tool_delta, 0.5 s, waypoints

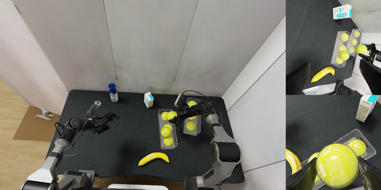R 199 885 433, -58 80 15, 46 16 88, 64. L -144 816 364, 64 67 38, 61 -74 27, 92. Camera 1060, 2 83 55, 100 -2 0

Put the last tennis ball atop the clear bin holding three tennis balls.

R457550457483483495485 L511486475507509511501
